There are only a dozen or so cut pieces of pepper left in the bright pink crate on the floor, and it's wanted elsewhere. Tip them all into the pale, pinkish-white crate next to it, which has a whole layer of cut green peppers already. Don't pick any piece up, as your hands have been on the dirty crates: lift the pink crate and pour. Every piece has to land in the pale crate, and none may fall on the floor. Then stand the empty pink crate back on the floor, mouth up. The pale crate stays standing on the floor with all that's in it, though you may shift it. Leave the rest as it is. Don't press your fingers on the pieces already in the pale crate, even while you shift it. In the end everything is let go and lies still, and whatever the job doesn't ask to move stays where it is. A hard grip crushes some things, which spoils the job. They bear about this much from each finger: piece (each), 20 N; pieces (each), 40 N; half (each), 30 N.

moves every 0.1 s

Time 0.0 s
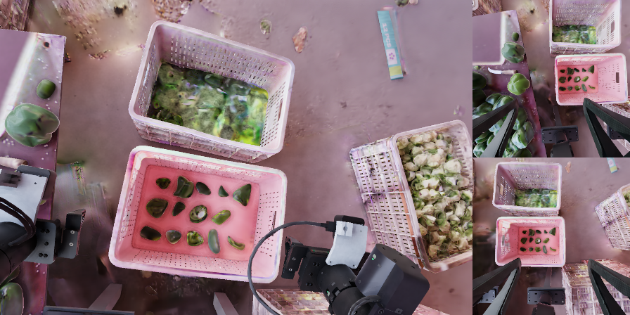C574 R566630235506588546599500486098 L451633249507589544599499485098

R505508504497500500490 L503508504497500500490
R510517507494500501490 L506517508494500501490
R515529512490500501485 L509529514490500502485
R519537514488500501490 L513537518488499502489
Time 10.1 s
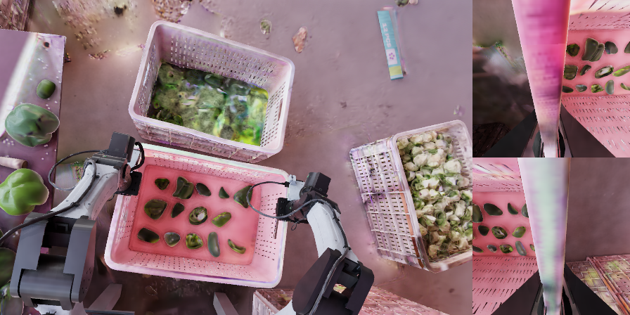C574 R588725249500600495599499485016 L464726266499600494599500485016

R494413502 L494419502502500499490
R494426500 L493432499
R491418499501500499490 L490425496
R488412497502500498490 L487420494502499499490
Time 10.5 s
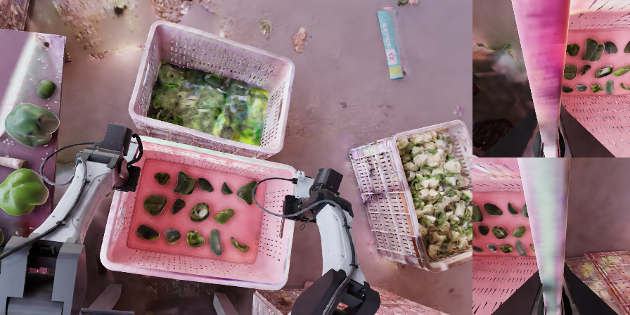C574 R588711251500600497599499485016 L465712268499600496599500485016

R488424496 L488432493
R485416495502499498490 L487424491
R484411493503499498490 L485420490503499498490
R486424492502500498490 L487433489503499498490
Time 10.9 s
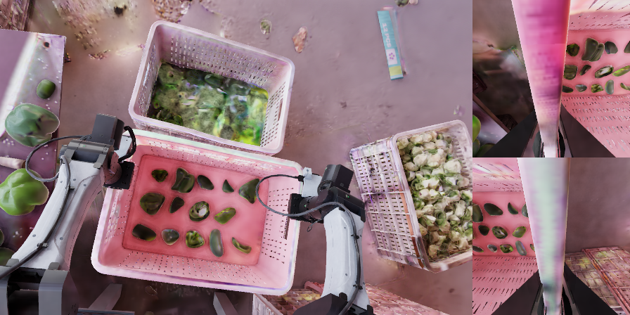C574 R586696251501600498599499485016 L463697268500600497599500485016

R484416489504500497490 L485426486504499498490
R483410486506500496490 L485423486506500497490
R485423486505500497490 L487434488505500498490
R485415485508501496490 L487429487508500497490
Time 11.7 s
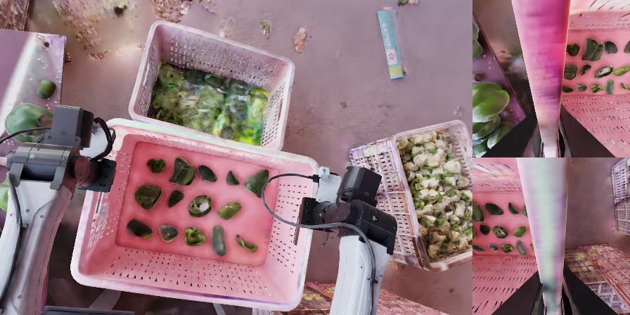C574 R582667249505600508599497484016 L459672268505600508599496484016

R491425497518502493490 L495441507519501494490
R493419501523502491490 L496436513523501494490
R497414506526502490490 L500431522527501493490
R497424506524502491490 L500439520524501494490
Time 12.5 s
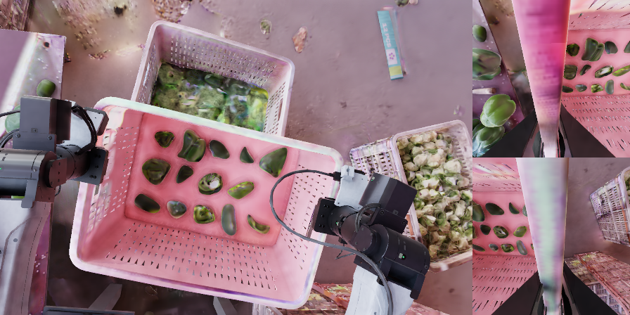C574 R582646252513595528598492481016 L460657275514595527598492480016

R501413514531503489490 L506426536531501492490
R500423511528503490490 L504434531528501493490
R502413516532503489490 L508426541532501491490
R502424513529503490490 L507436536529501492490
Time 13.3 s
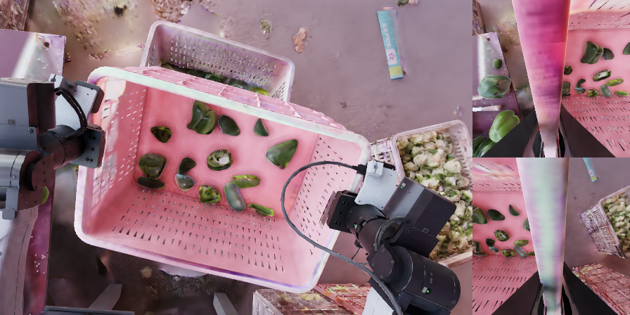C574 R584630258518587545597491478016 L463643285519588544597491477016

R505429517530503490490 L508436538530500492490
R505430516529502490490 L507437536529500493490
R508419524534502489490 L510424544535499491490
R507421521533502490490 L509426540533499492490
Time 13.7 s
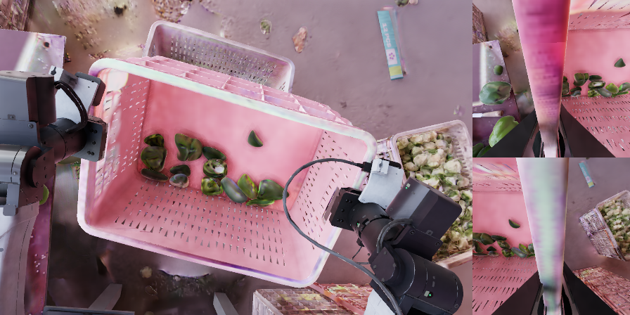C574 R585627260520585550597491476016 L464640289521585549596490475016

R507423519532502490490 L508429537532499492490
R505430517529502491490 L505434532529498493490
R508422525534501490490 L508424541534498492490
R507423523533501490490 L507426539533498492490
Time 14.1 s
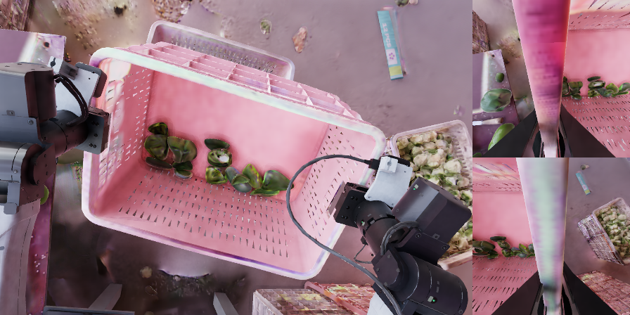C574 R586624262522581554596491475016 L466637293523581554596490474016

R507424522532501490490 L506427536532498492490
R504427519530501490490 L504430530530497493490
R503430516528501491490 L502432526528497493490
R508418526535501490490 L506419538535497492490
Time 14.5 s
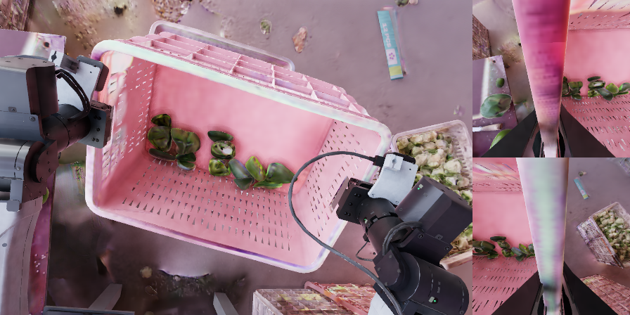C574 R587622264523579557596491474016 L467635296524579557596490474016

R508418526534501490490 L506420538535497492490
R507423525533500490490 L505424536533497492490
R506432520529501491490 L503434531529497493490
R508433525530501491490 L505435535530497493490
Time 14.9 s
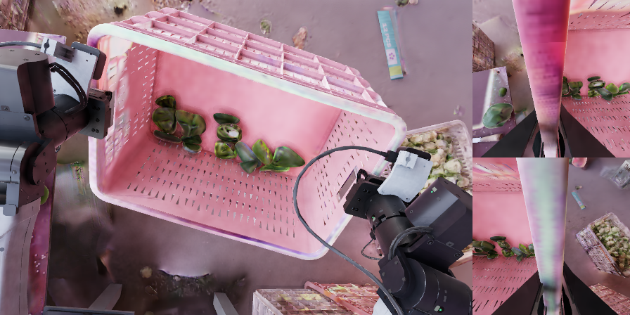C574 R588616267524572565596491474016 L468629300525572564596490473016

R510429532533501490490 L508431543533497492490
R510429531532501490490 L508431542532497492490
R508430527531500491490 L506431537531497492490
R505431519529500491490 L502432528529496493490
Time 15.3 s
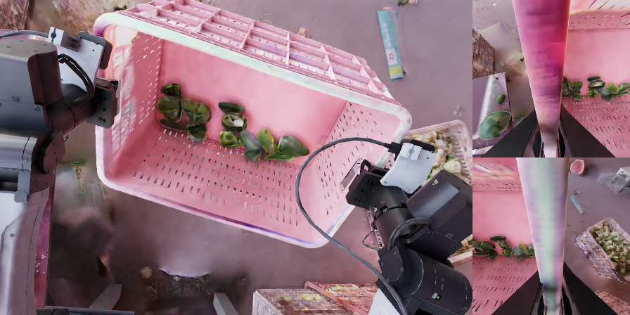C574 R590615272526568568596491473016 L470628306527569568596490472016

R503432514527500492490 L500433522527496494490
R502433513527500492490 L499434520527496494490
R502433513527500492490 L499434520527496494490
R502435512526500492490 L499436520526496494490
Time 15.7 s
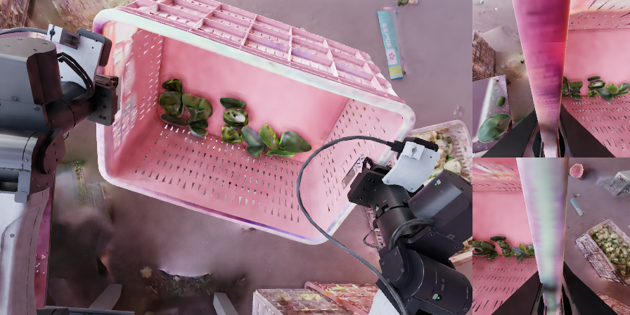C574 R590613273526566571596491473016 L471626307527566570596490472016

R502438510524500493490 L498439518524497494490
R501445508522501494490 L498445515522497495490
R501455507518501495490 L498456512518497496490
R501466506514501496490 L497466510515498497490
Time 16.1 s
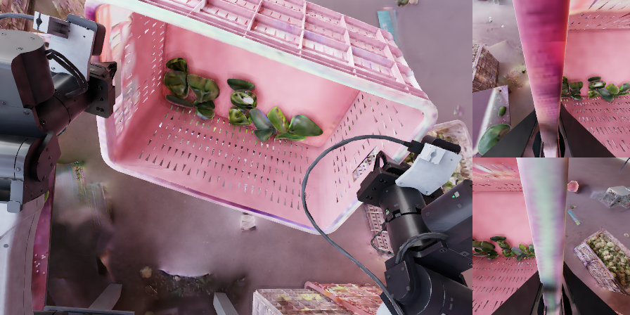C574 R590604274529556578595490472016 L471617309529556577595490472016

R501476507511500497490 L497476508511498498490
R502484508508500498490 L497484508508498499490
R502490508506500498490 L499491507505499499490
R502495506503501499490 L498496505503499500490
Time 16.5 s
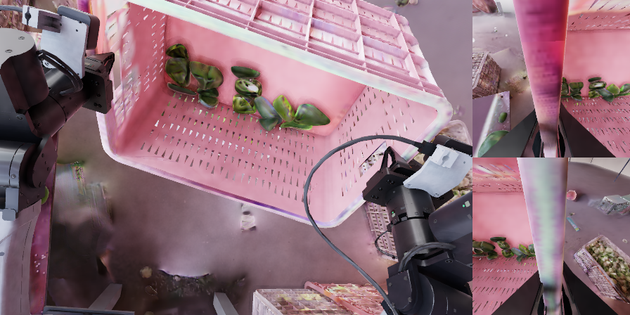C574 R590599275529550582595490472016 L471612310529551581595491472016

R502498504 L499499504
R502501503 L499501503
R502501502 L499501502
R502501502 L498501502
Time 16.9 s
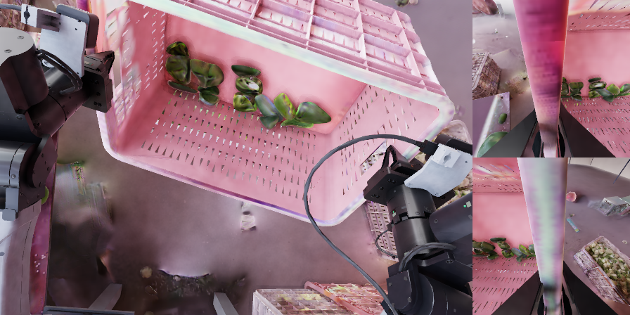C574 R590599275529549582595490472016 L471612311529550582595490472016

R501501502 L499501502
R501501502 L499501502
R501501502 L499501502
R501501502 L499501502
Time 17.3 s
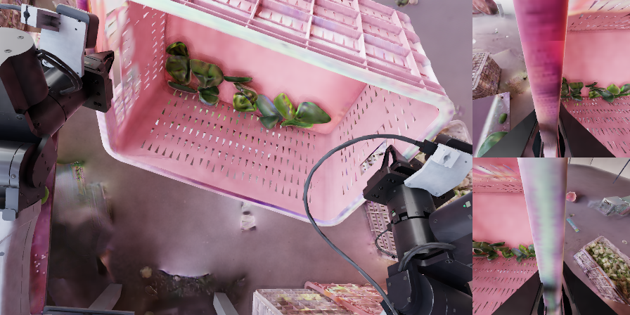C574 R590599275530549582595490471016 L471612311529550582596491472016

R501501502 L499501502
R501501502 L500501502
R501501502 L500501502
R502501502 L500501502
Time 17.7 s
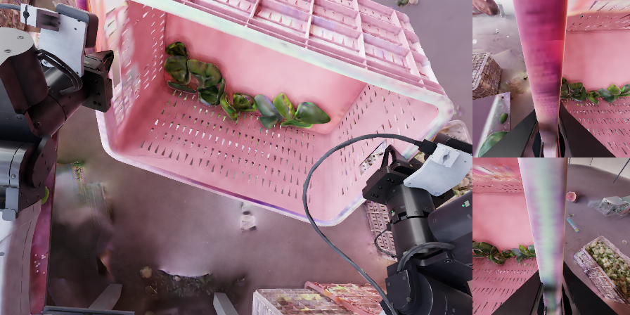C574 R590599275530549582595490471016 L471612311528550582596491472016

R502501502 L500501502
R502501502
R505497513505500498490 L504500514505500498490
R509493524509500497490 L508498527509500496490
R511491536512500494490 L511502540512500494490
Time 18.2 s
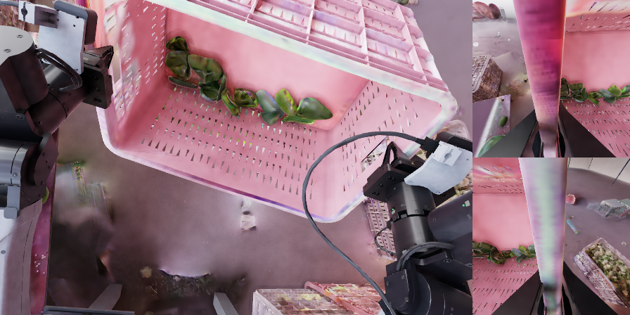C574 R590596277530545584595490471016 L471610313528545584596491473016

R514493545513500493490 L513509550512500493490
R516498550512500492490 L517518556511501492490
R515504538508501494490 L515522545507501494490
R515505536507501493490 L515526542506501494490
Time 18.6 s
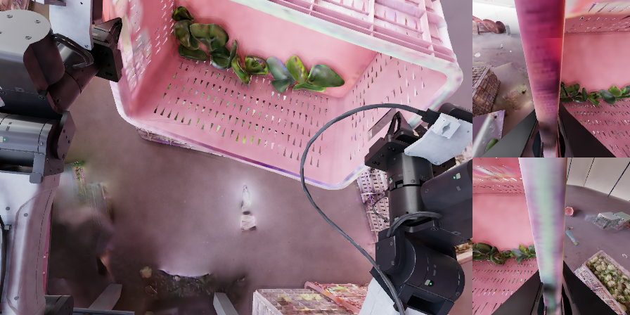C574 R592595289532534588595488471016 L474611326530534589595488473017

R514503536508500492490 L515525542507501493490
R514500543511499491490 L515525548509500491490
R512499536510499492490 L512523539507500493490
R512501537510499491490 L512526538507499493490
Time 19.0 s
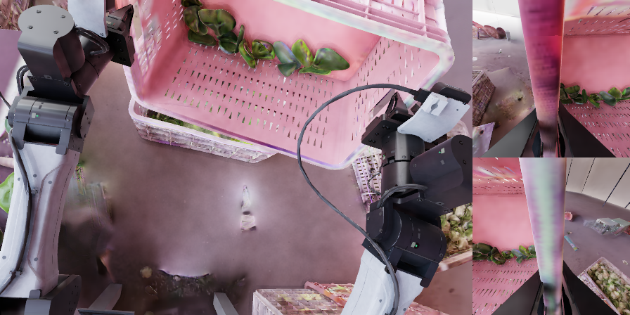C574 R594597299533528590594485470016 L477617337531526592595486472017

R511500538511498491490 L511526537508499492490
R512500544513497489490 L511529543509498491490
R510500536511498491490 L510526534507498493490
R510502537512497491490 L509528533507497493490
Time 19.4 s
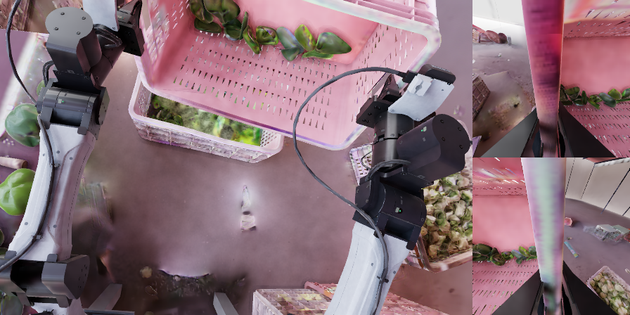C574 R596602310532522592594482471016 L479624347531518593595482472016

R509500537514496491490 L507524532509496493490
R509498542518495489490 L507523536513495492490
R507494533516496491490 L505516528511496493490
R506497532517495491490 L503517526512495493490
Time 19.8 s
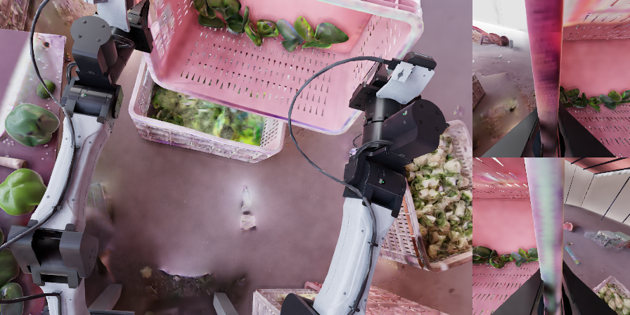C574 R598608321530515594594480473016 L481634355529512595594479474016

R505497532518494491490 L502514524514494494490
R506497536522493491490 L503516527517493493490
R505496527518494492490 L502512521514494494490
R505500525519493492490 L501516518515493494490
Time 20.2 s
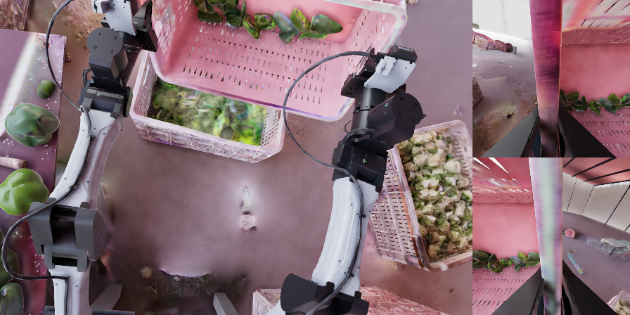C574 R599616331526506596595479476016 L481643361524503597595478477016

R504499522521492491490 L501516515516492494490
R504495521523492491490 L501513513518491493490
R504502519523491491490 L501519510519491494490
R504504515524491492490 L501520506521490494490
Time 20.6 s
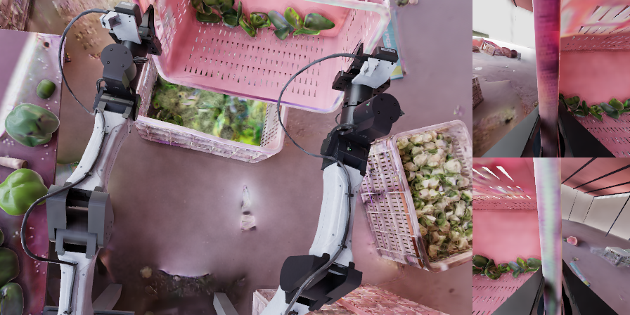C574 R599625340520494598595478479016 L481654365518492598595477480016

R503497507524491492490 L501512501521491494490
R502488501525492492490 L501502496522491495490
R501477494525492493490 L501488492522492495490
R500469489525493494490 L501479490522492496490
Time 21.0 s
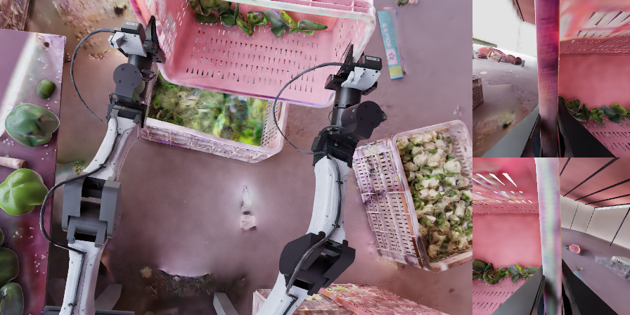C574 R600632343514481597595477482016 L481662366512481597595475483016

R500468486523493494490 L500476488521493497490
R501472485522494495490 L500478487520493497490
R503479484520494496490 L500482487519493498490
R504487485518495497490 L500488486518493499490
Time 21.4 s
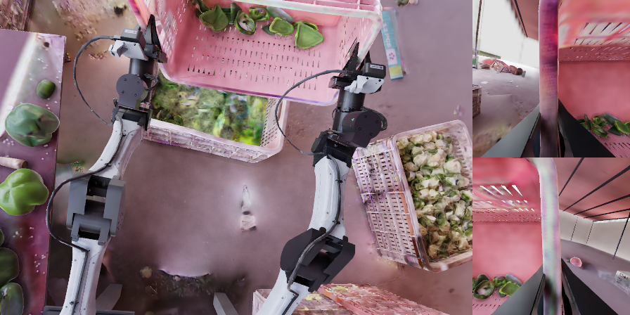C574 R600627341508465593596476483016 L481658363508466594595474483016

R505493485516496498490 L500491486516493500490
R506496484515496499490 L500491486515493501490
R508502483515496500490 L501493484515493502490
R510509482515496501490 L503496482515493503490
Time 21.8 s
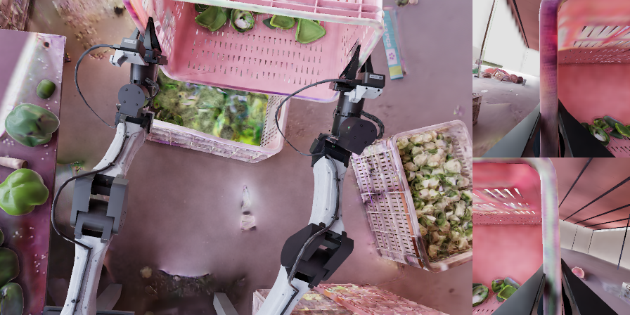C574 R599625339504454589596477484016 L480655360504455589595475483016

R510511485511497502490 L504499486511493503490
R511513486509498502490 L505500485510494503490
R512513485509498503490 L505500485510494503490
R511513487507499502490 L504502488508494503490
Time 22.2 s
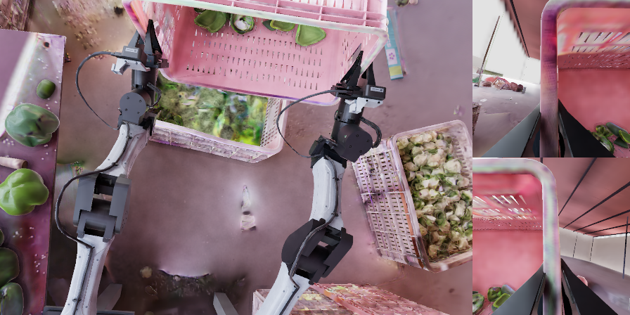C574 R600625335501444583597479484016 L480652356503446584596478483016

R510515489505499502490 L503505489507494503490
R510514491504500502490 L504506491505495503490
R509512491504500502490 L503503492505495503490
R510513492504501503490 L504504494503495503490
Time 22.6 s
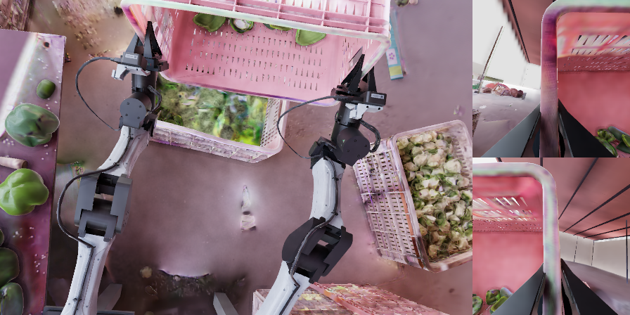C574 R601624333500440580597480485016 L480649354501440580596479483016

R510513492503501503490 L505506495503496503490
R511514493503501503490 L505506496502496503490
R511515494502501503490 L506507497501496503490
R512516495501502503490 L507510499500496504490
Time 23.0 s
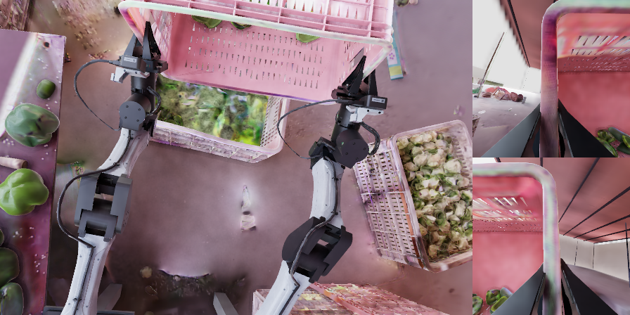C574 R600623331499437577597481485016 L479647352500437577597480483016

R511517497500502503490 L507512501499497503490
R512518498499502502490 L507513502498497503490
R512517498499502502490 L507513502498497503490
R512518498499502502490 L507514502497497503490
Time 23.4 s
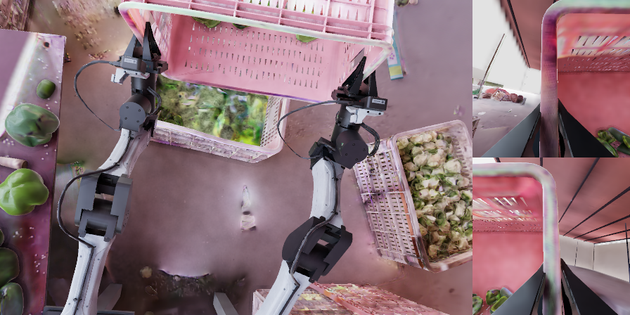C574 R601624331499436577597481486016 L480647351500436577597480484016

R510516499499502502490 L507513503497497503490
R507512499 L504510503497497503490
R504506498 L501506503498497502490
R500499498 L498502502499498502490
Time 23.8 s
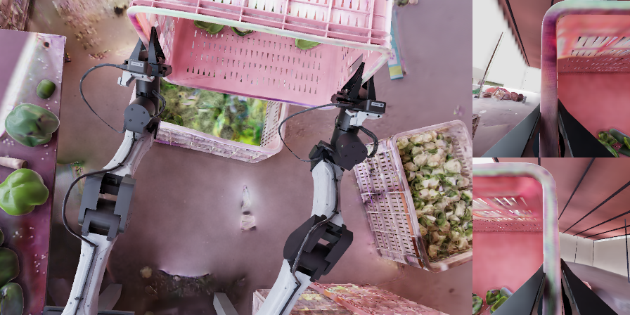C574 R604629331501439579597483486016 L482651352501438578597482484016

R499494497503502500490 L496498502
R498492497503501500490 L496497502
R498493497503501500490 L496497502
R498493498 L496498502
